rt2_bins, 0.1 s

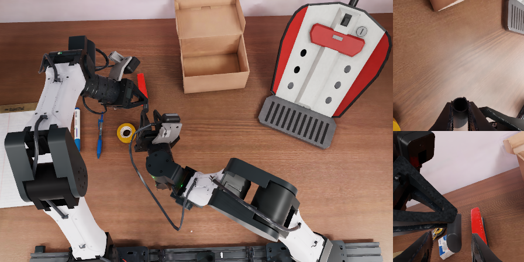R 354 139 136, 96 26 -5, 20 -85 -48, 33. L 394 157 139, 5 -69 -72, -32 -70 64, 12. Camera 18 25 913, 35 -1 -94, -3 -100 0

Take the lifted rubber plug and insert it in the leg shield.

0 129 128 128 129 127 128 162 128 128 128 128 128 128 241
